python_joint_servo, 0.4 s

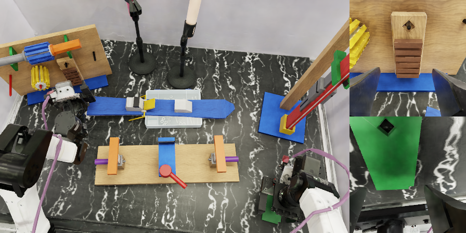R joints -17 79 38 -49 0 -6, 156 -354 27, 0 0 -100, -18 -98 0, 84. L joints -5 121 41 87 -27 3, 487 338 116, 92 37 11, 37 -93 1, 75. Camera 57 -41 893, 41 3 -91, 10 -100 1
right.servo_j([-0.298, 1.385, 0.671, -0.852, -0.003, -0.112])
right.gripper.move(0.084)
left.servo_j([-0.089, 2.103, 0.708, 1.523, -0.475, 0.061])
left.gripper.move(0.075)

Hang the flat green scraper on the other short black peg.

right.servo_j([-0.295, 1.427, 0.649, -0.797, -0.005, -0.106])
